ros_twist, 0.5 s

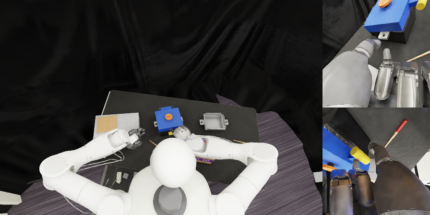R 415 -52 141, 28 16 -95, -83 -46 -32, 37, tips -44 -75 204, -42 -123 202, -23 -72 106, -6 -78 95, 15 -80 89. L 423 155 169, 60 -77 -24, -38 -1 -93, 15, tips -42 86 196, -40 110 196, -18 76 104, 0 81 93, 21 83 87. Camera 10 32 1243, 48 1 -88, 2 -100 0

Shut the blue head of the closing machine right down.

right_twist: {linear: {x: -0.008, y: -0.001, z: -0.040}, angular: {x: 0.02, y: -0.02, z: 0.02}}
right_gripper: {position: 0.039}
right_thumb: {thumb_x: 0.000, thumb_y: 0.000, thumb_z: 0.000}
right_index: {index_x: 0.000, index_y: 0.000, index_z: 0.000}
right_middle: {middle_x: 0.000, middle_y: 0.000, middle_z: 0.000}
right_ring: {ring_x: 0.000, ring_y: 0.000, ring_z: 0.000}
right_little: {little_x: 0.000, little_y: 0.000, little_z: 0.000}
left_twist: {linear: {x: 0.000, y: 0.000, z: 0.000}, angular: {x: 0.00, y: 0.00, z: 0.00}}
left_gripper: {position: 0.017}
left_thumb: {thumb_x: 0.000, thumb_y: 0.000, thumb_z: 0.000}
left_index: {index_x: 0.000, index_y: 0.000, index_z: 0.000}
left_middle: {middle_x: 0.000, middle_y: 0.000, middle_z: 0.000}
left_ring: {ring_x: 0.000, ring_y: 0.000, ring_z: 0.000}
left_little: {little_x: 0.000, little_y: 0.000, little_z: 0.000}
